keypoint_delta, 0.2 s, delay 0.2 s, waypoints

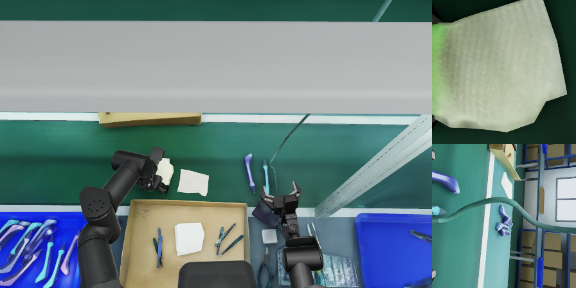R 231 1231 394, -13 27 95, 99 -2 14, 107. L -265 1369 413, 0 100 0, 96 0 -28, 91. Camera 1356, 0 91 41, 100 0 0

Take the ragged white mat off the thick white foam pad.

L500500500515500495486500505
